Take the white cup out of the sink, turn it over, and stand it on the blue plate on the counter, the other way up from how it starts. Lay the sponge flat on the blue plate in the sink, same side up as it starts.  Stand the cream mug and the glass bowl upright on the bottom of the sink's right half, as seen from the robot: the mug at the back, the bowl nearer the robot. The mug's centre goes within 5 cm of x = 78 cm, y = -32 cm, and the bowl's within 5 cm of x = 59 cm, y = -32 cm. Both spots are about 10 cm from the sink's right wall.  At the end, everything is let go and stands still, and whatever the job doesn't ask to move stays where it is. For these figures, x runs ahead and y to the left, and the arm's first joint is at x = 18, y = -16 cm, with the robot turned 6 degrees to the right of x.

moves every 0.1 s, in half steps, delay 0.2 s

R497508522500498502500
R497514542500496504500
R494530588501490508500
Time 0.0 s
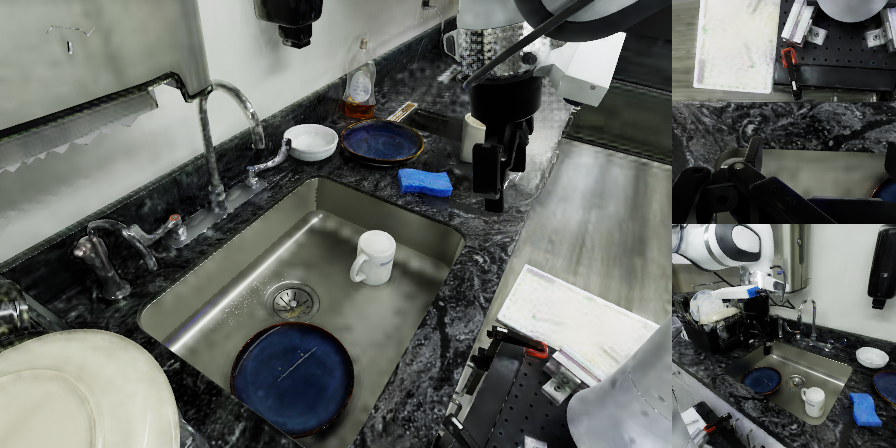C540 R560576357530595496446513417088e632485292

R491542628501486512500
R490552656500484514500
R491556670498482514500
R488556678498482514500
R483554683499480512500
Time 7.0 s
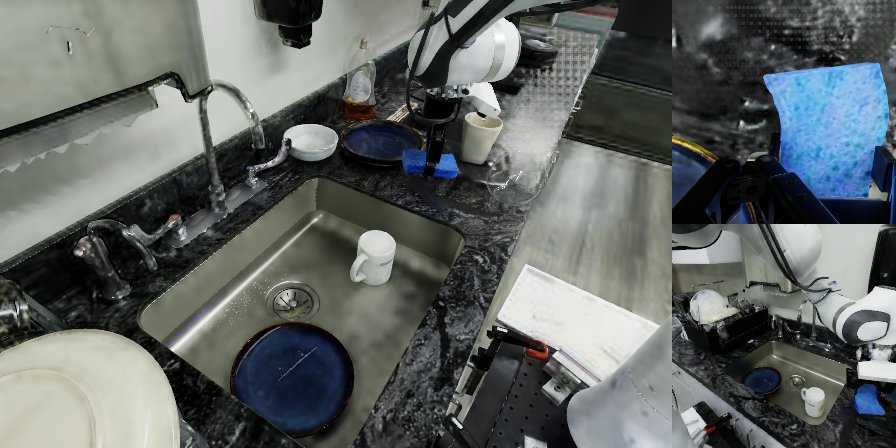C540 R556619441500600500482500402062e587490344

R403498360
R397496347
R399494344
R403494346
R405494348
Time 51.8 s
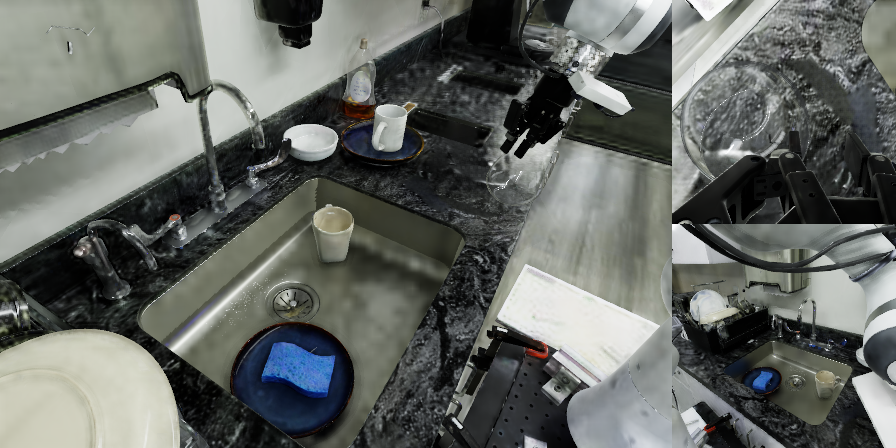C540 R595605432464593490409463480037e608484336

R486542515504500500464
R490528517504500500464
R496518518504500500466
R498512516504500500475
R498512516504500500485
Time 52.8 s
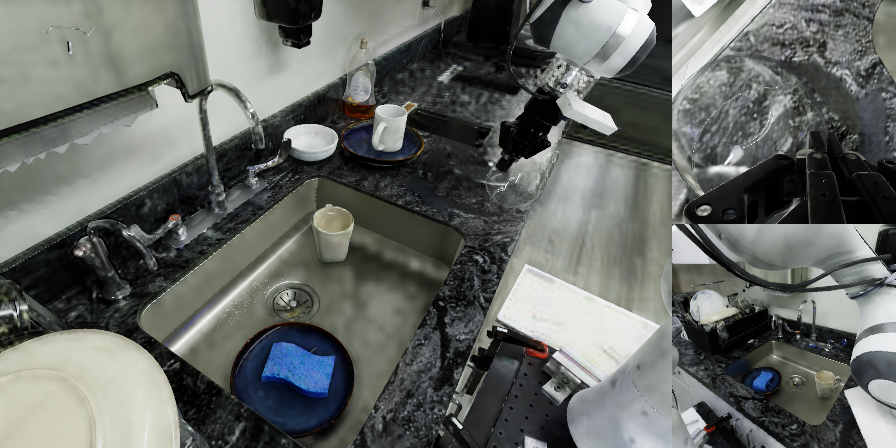C540 R593611433463593491410462479006e607485339

R503446506
R503422506
R504416500
R505418493
R509438489
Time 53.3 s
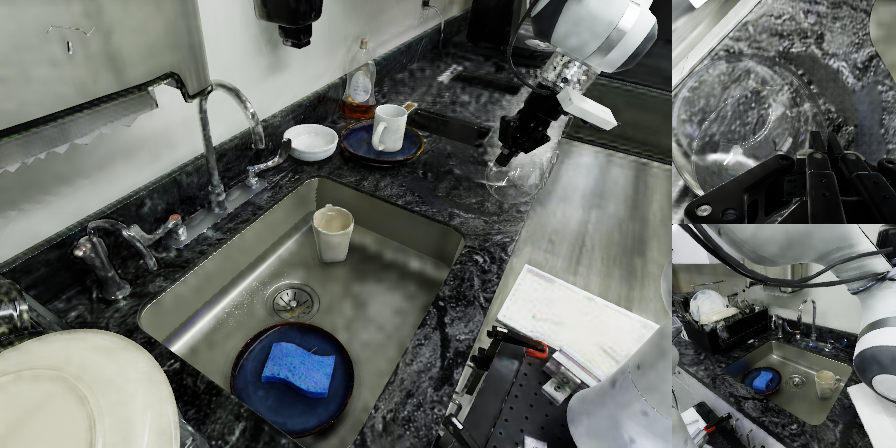C540 R592607435463592493410462477006e607484338

R510456487494502497495
R512470487494502497495
R510476487492502497495
R510476487492502497495
R512476487492502497495
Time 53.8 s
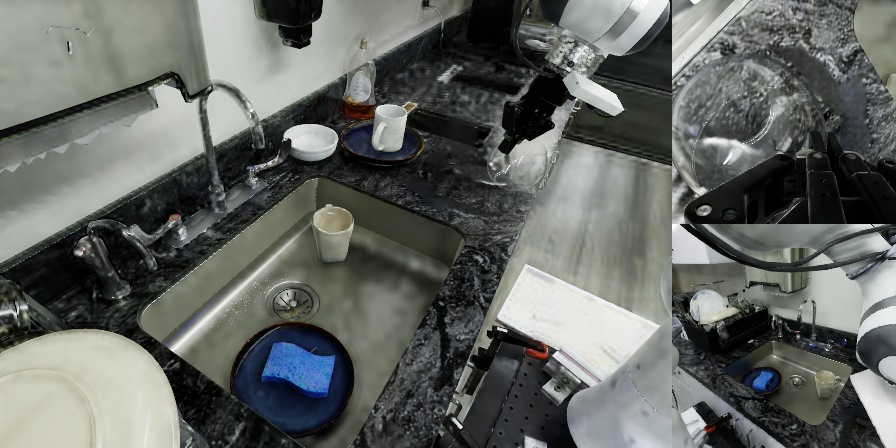C540 R592602435462592494411462477006e608483335

R509478493
R507482495
R502490496
hold
hold
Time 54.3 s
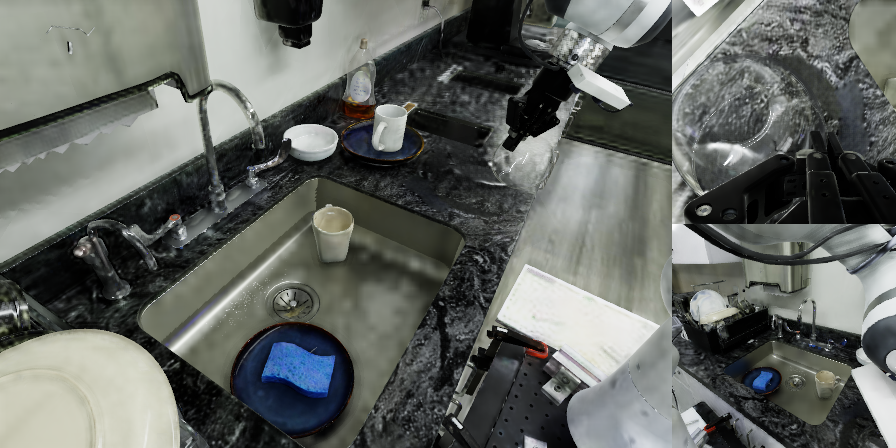C540 R593599434463593491410462479006e609483334

R500504500
R500504500
R500504500
R500504500
R500504500
R500504500
R500504500
R500504500
R498504500
R498504500
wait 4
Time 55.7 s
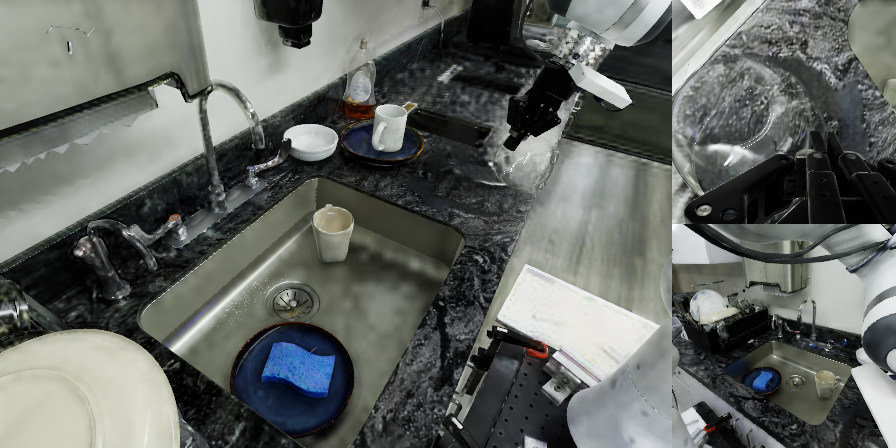C540 R593599433463593490410462479006e608483333

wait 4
R481500488502496500495
R463500474502490500495
R424502443502480500495
R392498419504472500495
R369496398504468498495
R360492387506464499495
R360492383506464499495
R362492384506466499495
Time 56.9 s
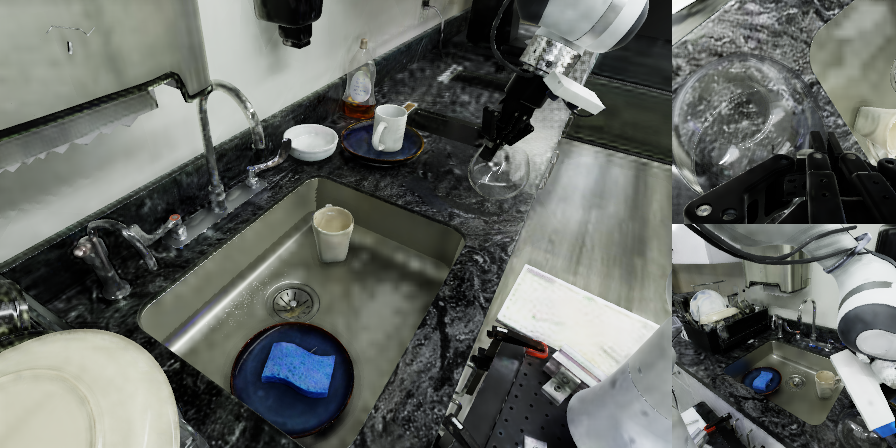C540 R573601420465592482415461464006e606482328

R366502386506468499495
R368512388506468499495
R379546400506472501495
R386578408504476502495
R415620432504482502495
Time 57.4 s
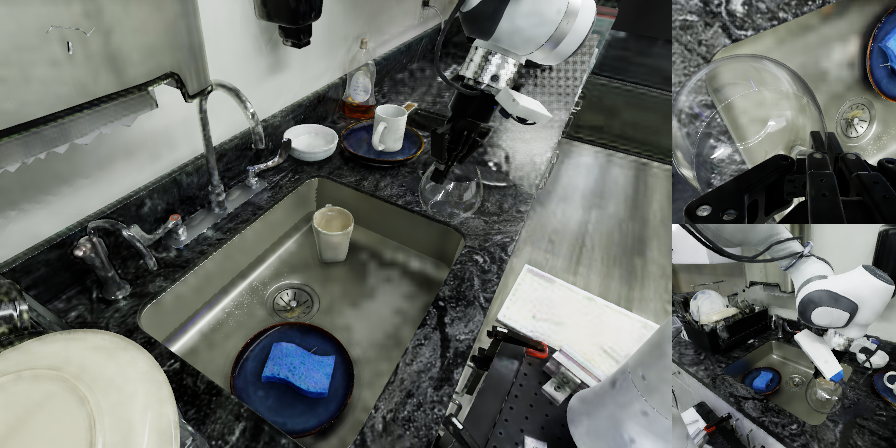C540 R545603399472593476427463443006e603481323

R439652455502488502495
R468672480500492502495
R484680496
R493660507
R493636511
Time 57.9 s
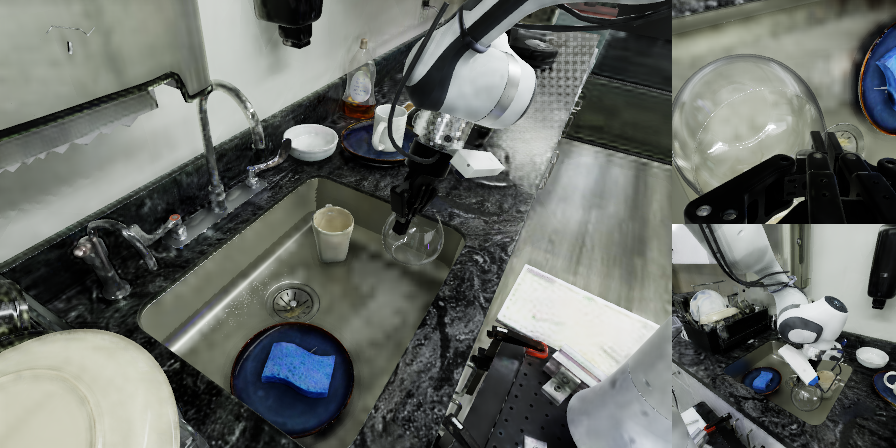C540 R534628388474593474432463437006e594484331

R484594512
R480560516
R478530516503502506495
R480512516503502506495
R483504512503502506495
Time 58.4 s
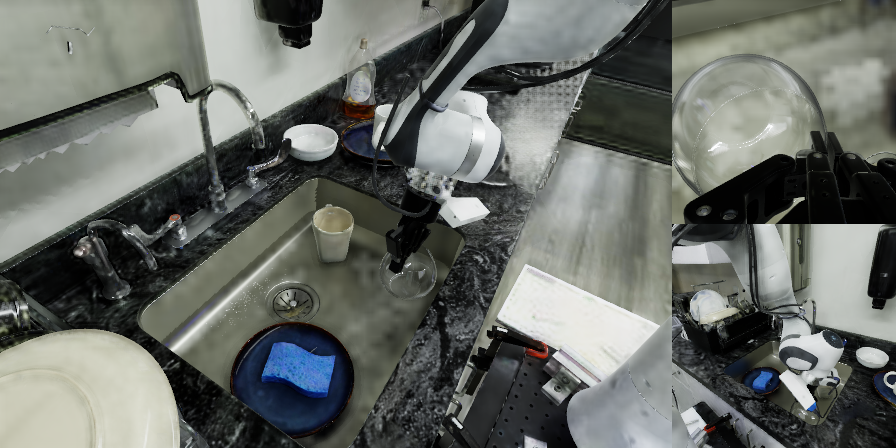C540 R535647388475593473432464436006e584491344

R487504511
R489504509502502504527
R489506509502502504527
R489506509502502504525
R491506507500502504516
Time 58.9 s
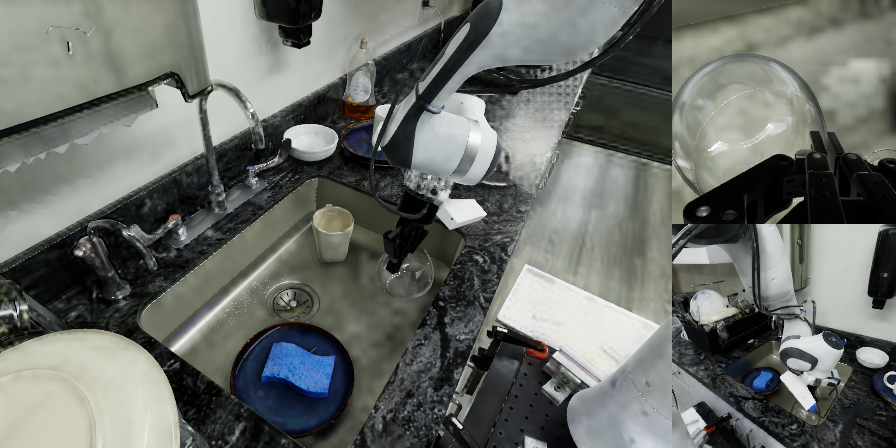C540 R534647388474593474432463436016e583492346

R495506506500500502507
R500504504
hold
hold
hold
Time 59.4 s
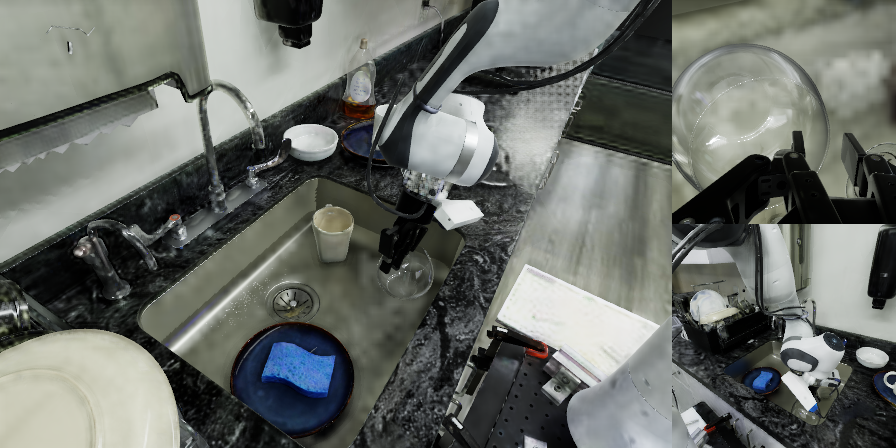C540 R533648390473593474432463436032e583493346

hold
R507478505
R513456510
R520426516
R530402518
R521364508496502498540
R510340497496502498540
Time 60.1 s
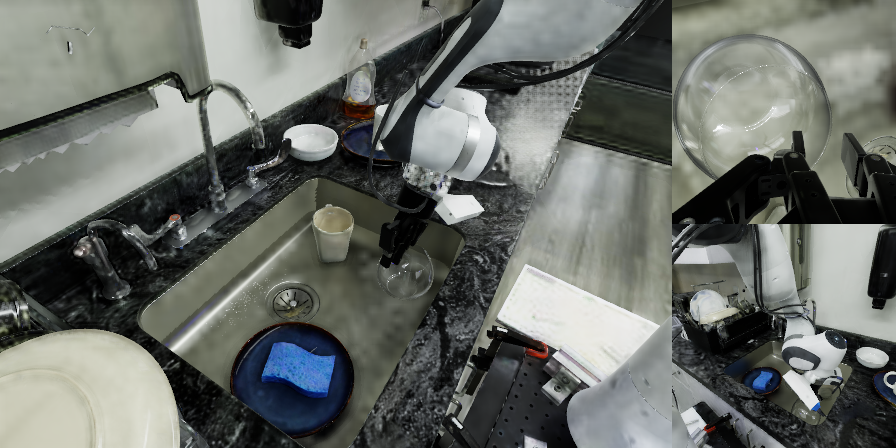C540 R534643393472593476433463435032e586490343

R502336486496502498540
R501346478496502498540
R505382476496502496536
R511414477497502494527
R514452480497502494518
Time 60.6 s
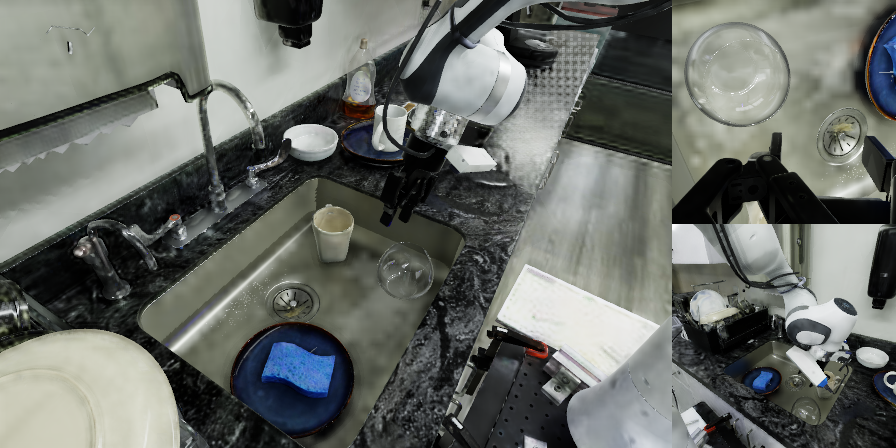C540 R532617395470592476434462435070e595483331

R516476480495502493510
R518490482495502493500
R518494482495500493500
R518494482495500493500
R518494482495500493500
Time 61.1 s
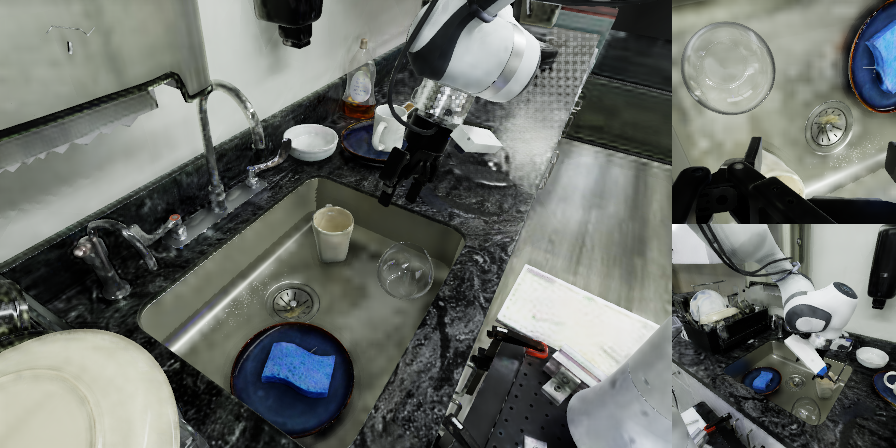C540 R531612394470592476434462436088e598482326

R514492485497502494500
R507492489
R503492492
R503496494
R502500496
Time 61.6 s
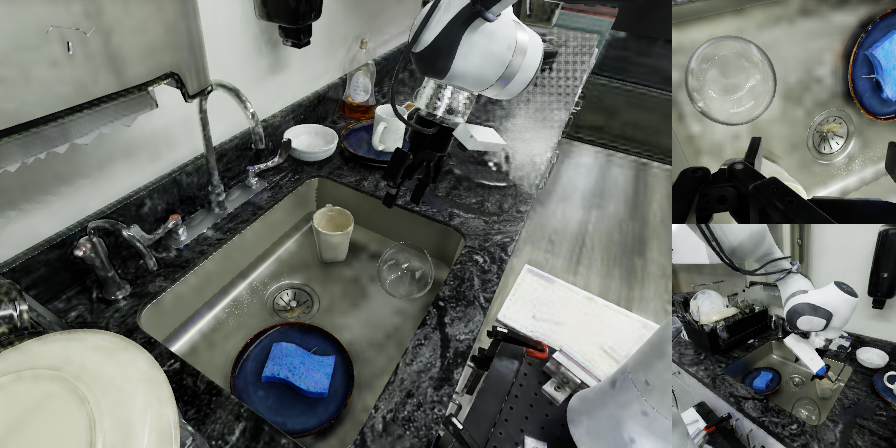C540 R533611392473593474432462437088e599481325

hold
hold
hold
hold
hold
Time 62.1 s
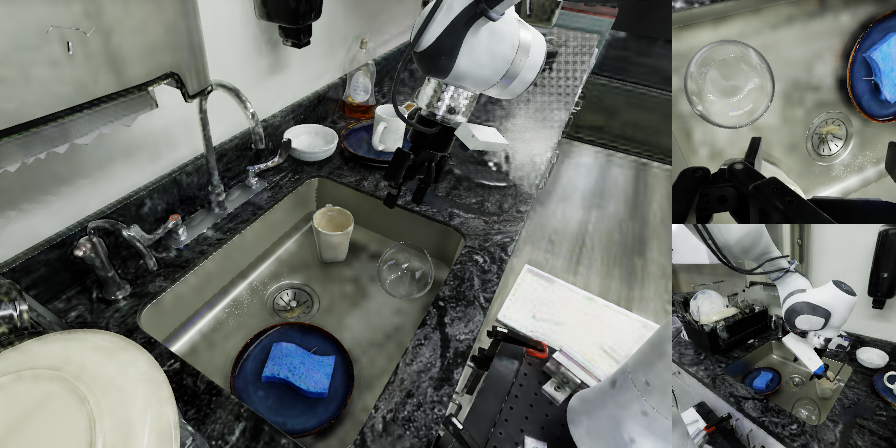C540 R534611392473593474432462437088e599481324

hold
hold
hold
hold
hold
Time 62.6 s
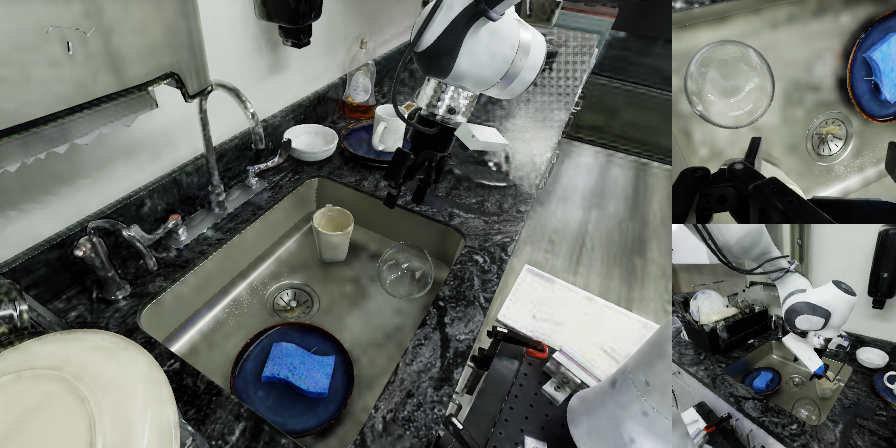C540 R534611392473593474432462437088e599481324

hold
hold
hold
hold
hold
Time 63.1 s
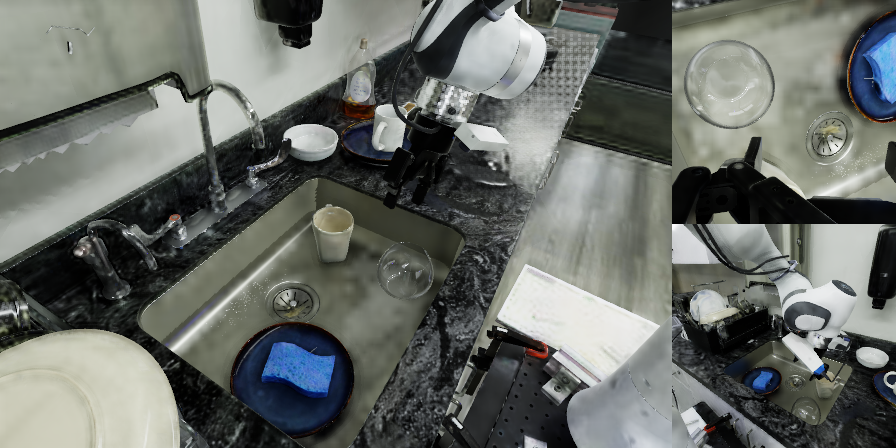C540 R534611392473593474432462437088e599481324

done
